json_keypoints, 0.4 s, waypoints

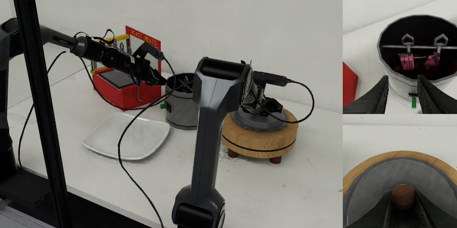R 488 -266 139, 81 6 -58, 7 -100 0, 24. L 474 73 163, 75 -36 -56, -48 -88 -8, 34. Camera -546 -541 711, 76 42 -50, 49 -87 0
{"right": {"points": [390.0, -272.9, 208.8, 486.0, -244.0, 139.2, 489.2, -288.1, 139.4]}, "left": {"points": [384.2, 116.2, 230.2, 461.1, 49.6, 161.1, 486.8, 96.8, 165.2]}}

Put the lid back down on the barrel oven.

{"right": {"points": [390.3, -272.7, 211.4, 487.8, -255.6, 142.7, 489.2, -275.6, 142.7]}, "left": {"points": [339.9, 156.0, 182.8, 420.5, 84.0, 124.9, 446.1, 126.9, 128.8]}}
